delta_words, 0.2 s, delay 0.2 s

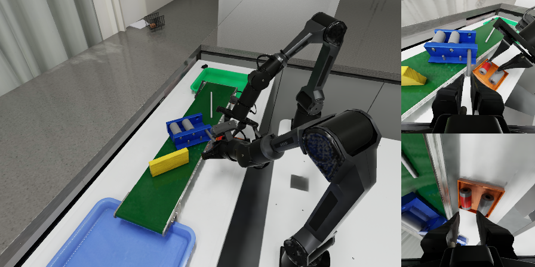R 106 613 678, -38 89 -24, 92 33 -22, 34. L 55 575 576, -35 55 76, 91 0 42, 9. Camera 683, 0 67 74, 100 0 0

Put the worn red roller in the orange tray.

R right 24 up 14 near 15 tipnear 3 cw 5 tipright 14 L close 9
